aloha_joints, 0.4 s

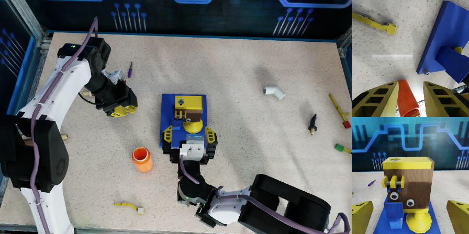R joints 64 119 44 77 63 -1, 321 5 132, 100 2 0, 2 -100 -1, 91. L joints -6 121 103 -74 28 -20, 390 184 106, -9 -45 -89, 26 -87 41, 29. Camera 34 34 826, 43 1 -90, 4 -100 1
[-0.108, 2.109, 1.802, -1.288, 0.483, -0.352, 0.31, 1.113, 2.076, 0.764, 1.351, 1.092, -0.023, 0.98]

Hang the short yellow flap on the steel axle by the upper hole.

[-0.099, 2.159, 1.886, -1.303, 0.334, -0.728, 0.30, 1.113, 2.076, 0.764, 1.351, 1.092, -0.023, 0.98]
